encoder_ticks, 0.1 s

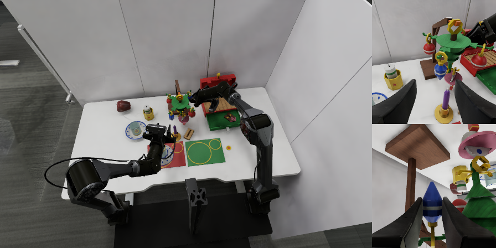R joints 16 124 -100 50 44 108, 504 -58 168, 38 65 -66, -86 51 1, 25. L joints -59 87 -30 -57 -51 35, 315 91 209, 94 -23 -26, -24 -97 0, 48. Camera -181 10 975, 55 -2 -84, -7 -100 -1
2227,3464,910,2615,2547,3276,25,1374,3038,1710,1396,1463,2442,48

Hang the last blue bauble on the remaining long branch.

2227,3464,911,2615,2547,3276,49,1374,3038,1710,1396,1463,2442,48
